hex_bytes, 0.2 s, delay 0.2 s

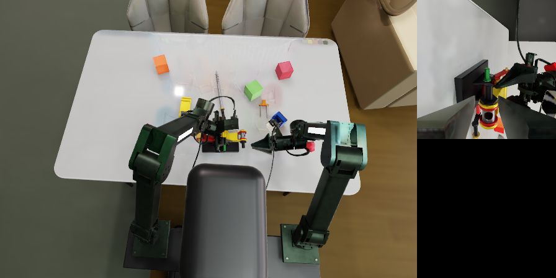R 177 867 281, -95 31 0, -31 -95 0, 29. L 78 871 328, 71 70 0, 0 0 100, 45. Camera 949, -1 94 34, 100 1 0

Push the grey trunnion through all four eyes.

800800800800800800B3D8047E58118218037F55EF
